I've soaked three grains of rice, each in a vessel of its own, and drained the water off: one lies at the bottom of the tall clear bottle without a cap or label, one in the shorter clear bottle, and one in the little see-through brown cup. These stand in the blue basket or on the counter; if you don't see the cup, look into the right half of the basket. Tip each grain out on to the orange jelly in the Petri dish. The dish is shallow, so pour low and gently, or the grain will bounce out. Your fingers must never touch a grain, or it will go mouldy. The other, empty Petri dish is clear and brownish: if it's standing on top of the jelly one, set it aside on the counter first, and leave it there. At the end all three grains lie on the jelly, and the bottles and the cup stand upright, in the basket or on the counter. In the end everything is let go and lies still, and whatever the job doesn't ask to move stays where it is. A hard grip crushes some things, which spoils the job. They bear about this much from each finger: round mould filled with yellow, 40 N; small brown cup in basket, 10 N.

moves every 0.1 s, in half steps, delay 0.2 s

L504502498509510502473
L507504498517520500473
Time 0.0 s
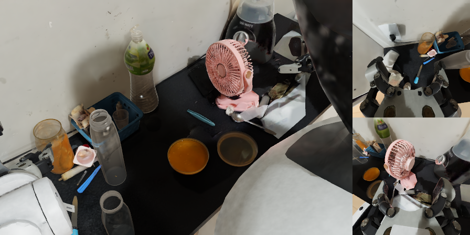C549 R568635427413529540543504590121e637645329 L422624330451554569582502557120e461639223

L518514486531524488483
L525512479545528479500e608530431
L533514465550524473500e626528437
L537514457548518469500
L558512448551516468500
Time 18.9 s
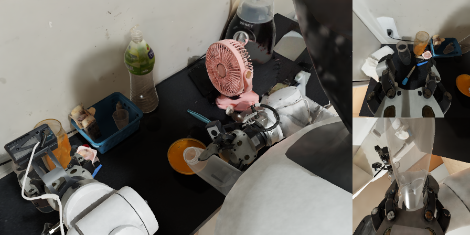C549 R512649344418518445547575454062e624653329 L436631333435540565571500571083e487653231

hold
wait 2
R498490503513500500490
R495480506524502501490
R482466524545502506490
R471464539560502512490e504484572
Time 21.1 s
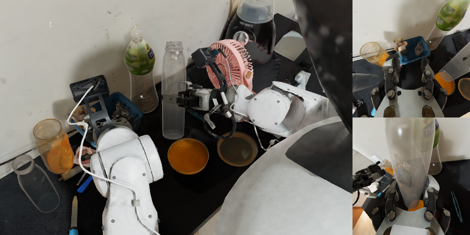C549 R491640397413519546549536579062e623645359 L460640378472547584594495535054e483651260

R495542536554524490490 L509560602469534502500
R499542519538516493490 L482558574462528501500
R498536506522508497490e486520475 L466554552456520502500
R498524503511504498490e492518474 L463538530466514502500
R500526503 L471526516477510501500e466450539
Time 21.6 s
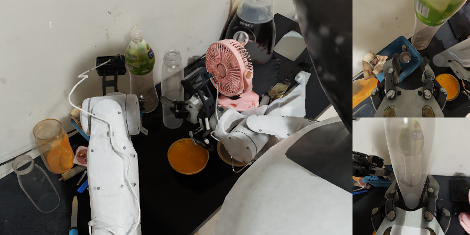C549 R491649405424501565565501576062e618648358 L461656398495570571600500508054e475640279

R500510503500500500525 L482514504488504499500e478472516
R502502501500500500525 L489502502
R502500501500500500521 L499498502
R502498501500500500505
hold
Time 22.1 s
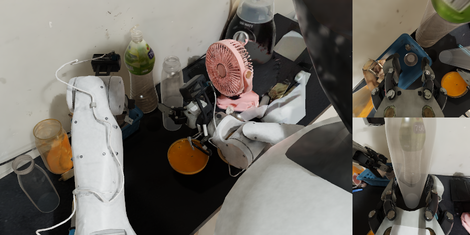C549 R491652405424501565565500576085e617649356 L458659400498577564600500503054e471633286

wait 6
L500510500
L499520502500498497500
L499528502499496494500
L500532500499494494500
L500532497
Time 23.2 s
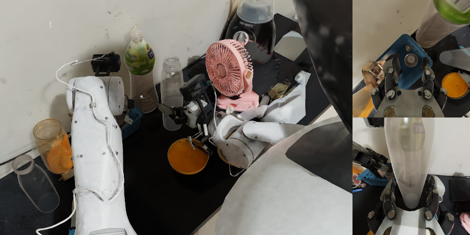C549 R491652405424501565565500576085e617649356 L457661401498577564600499504054e471633286

L501532496
L501530496
L501530496
L501528496
L501526496
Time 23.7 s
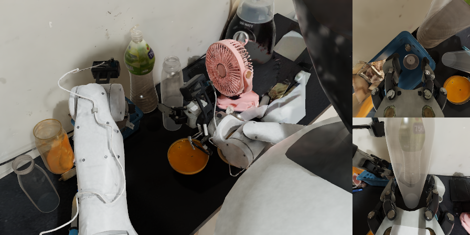C549 R491652405424501565565500576085e617649356 L457666401498576564600498506054e472634286

L501518496498500499495
L501512496498500499495
L501510496498500499495
L501508496498500499495
L502508497500498500495
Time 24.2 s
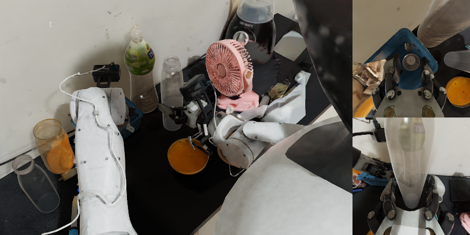C549 R491652405424501565565500576085e617649356 L457668401498577564600497506049e472634286

L502506497500498500495
L501504498e492498497
Le491496498
L496500499
L496498499
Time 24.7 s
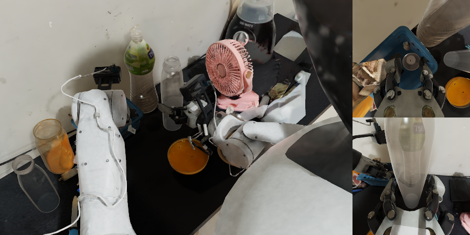C549 R491652405424501565565500576085e617649356 L458669401498577564600497506043e472635285

hold
hold
hold
hold
hold
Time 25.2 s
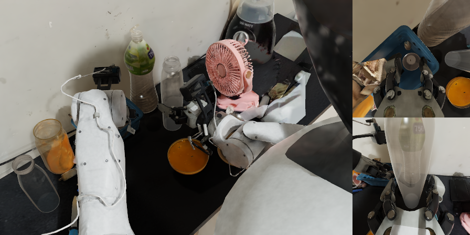C549 R491652405424501565565500576085e617649356 L457669401498577564600497507043e471634285

L502488501
L502478501
L502468501
L500464500
L499474502
L498488503
hold
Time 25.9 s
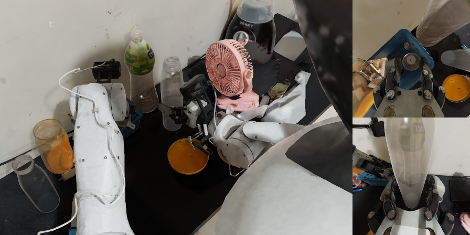C549 R491652405424501565565500576085e618649356 L458663400498577564600498506043e470633286

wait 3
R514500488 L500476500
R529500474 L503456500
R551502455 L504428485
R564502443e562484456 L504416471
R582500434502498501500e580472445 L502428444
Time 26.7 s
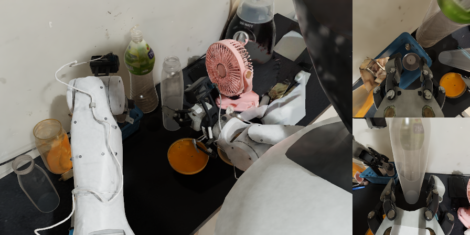C549 R496651401424501566566500576085e624646353 L459656399498578563600497507043e468633284

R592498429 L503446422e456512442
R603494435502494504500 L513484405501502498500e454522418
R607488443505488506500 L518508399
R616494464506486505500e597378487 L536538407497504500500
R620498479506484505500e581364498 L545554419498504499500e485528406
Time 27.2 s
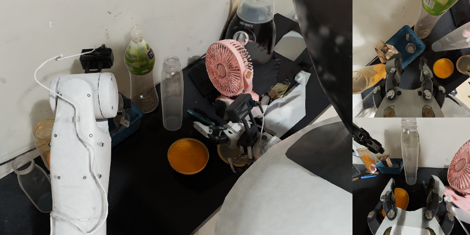C549 R520648385422494562562501579085e644632346 L460644380498576565600497506043e461635273

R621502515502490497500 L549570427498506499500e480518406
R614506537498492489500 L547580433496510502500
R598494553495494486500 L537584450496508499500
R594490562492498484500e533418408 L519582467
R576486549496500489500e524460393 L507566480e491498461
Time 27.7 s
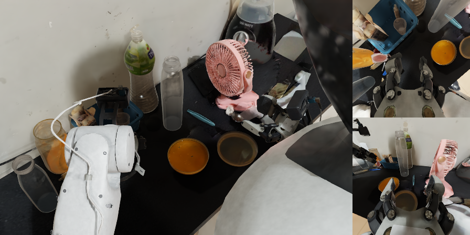C549 R547646389415495553553501585085e660602344 L470659365502576565600497501043e459641254

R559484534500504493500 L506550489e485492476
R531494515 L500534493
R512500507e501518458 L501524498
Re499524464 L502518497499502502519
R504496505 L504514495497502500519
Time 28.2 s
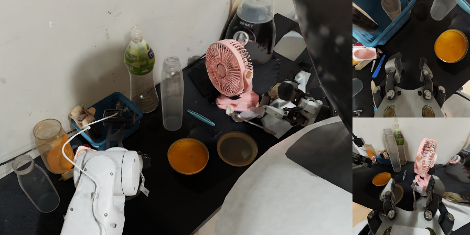C549 R557644396415502552552500585085e664593330 L470668363502576565600497501043e459641248

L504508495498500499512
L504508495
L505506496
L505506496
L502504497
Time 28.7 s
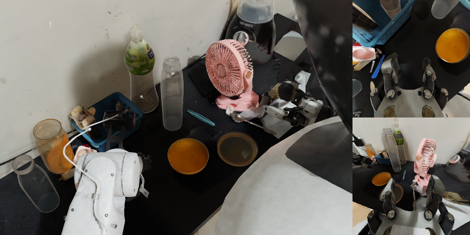C549 R558644396415501553553500585085e664595326 L470670362502577564600497500061e459641247

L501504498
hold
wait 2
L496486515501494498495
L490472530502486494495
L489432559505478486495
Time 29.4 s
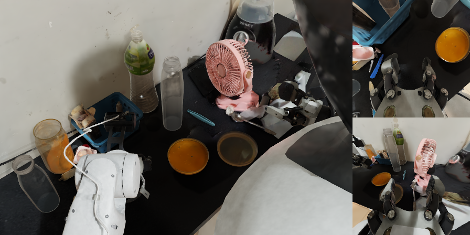C549 R558644396415501553553500585085e664596326 L471670362502577563600496502059e460641250

L487402575509474482500
L480414597498464489500e486454619
L467444608485454496500e487426645
L457476615478456506500
L451498613477456508500
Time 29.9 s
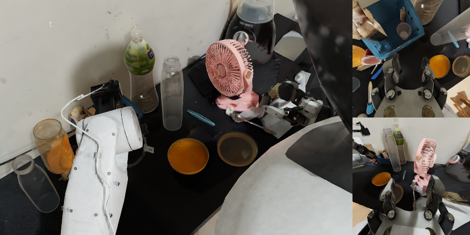C549 R558644396415501553553500585085e664596326 L466657381491580559593486533055e461635270

L463510577481464506500
L479510545488472503500
L489504519494486501500e509470529
L497496508e496482509
L495490504
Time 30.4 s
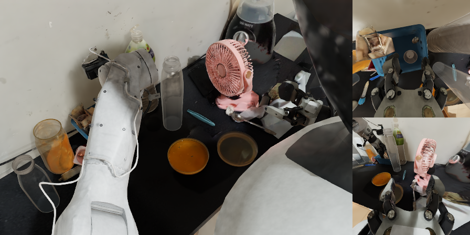C549 R558644396415501553553500585085e664596326 L459660397475587542581495558055e466622293

L495492504
L498490503
L499492504
L500494503
hold
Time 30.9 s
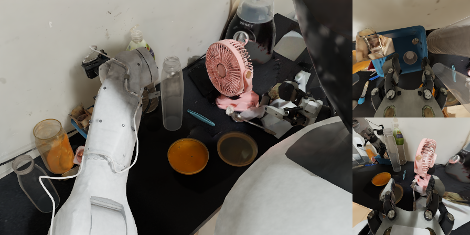C549 R558644396415501553553500585085e664596326 L458659397474587543581495558055e466621294

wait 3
L498518503
L495536504
L496548499
L499550494
L501542496
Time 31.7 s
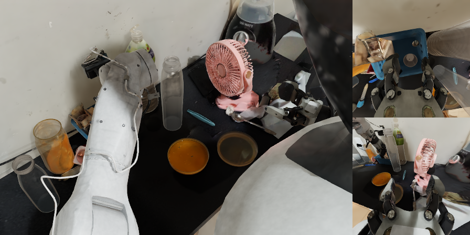C549 R558644396415501553553500585085e664596326 L457663399474586544581496558055e467621294

L504538495
L505524496498500499495
L508514499498500499495
L506508499500500500495
L501508498500500500495
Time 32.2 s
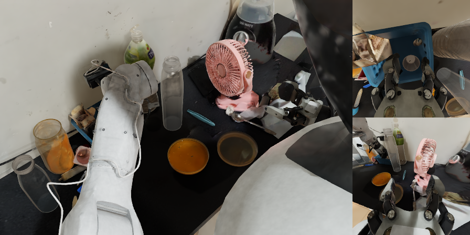C549 R558644396415501553553500585085e664596326 L458668399474586543581495558051e468624293

L500508497498500499495
L501510496498500499495
L501508496498500499495
L501506498
hold
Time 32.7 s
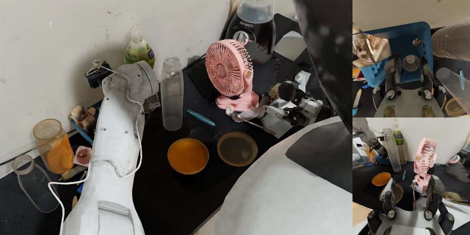C549 R558644396415501553553500585085e664596326 L458669399474586543581495558043e469624294

hold
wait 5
L501488498500498500495
L501476498500500500495
L498456499502500501495
L496438502503500502508
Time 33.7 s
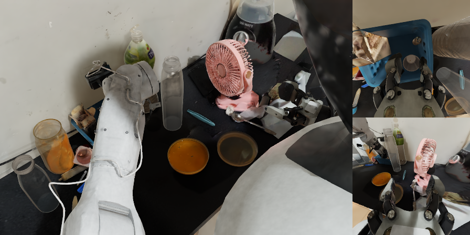C549 R558644396415501553553500585085e664596326 L459669398475587542581495559042e468623294

L496422502
L497414500
L497420500
L497432500
L496458502e480472503
